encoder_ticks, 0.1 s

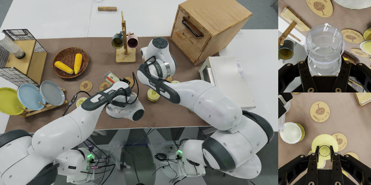R joints -16 -5 43 -122 12 125 -39, 478 -84 180, 9 15 -99, 88 -48 1, 28. L joints -15 -9 -39 -140 67 125 23, 446 95 141, 77 37 -52, -62 63 -47, 63. Camera 12 -26 1025, 38 -2 -92, -4 -100 0
1866,1994,2538,665,2179,3471,1603,28,1874,1950,1605,458,2811,3465,2312,63

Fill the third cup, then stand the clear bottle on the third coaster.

1866,1994,2538,665,2179,3471,1603,0,1873,1965,1599,472,2815,3452,2314,23
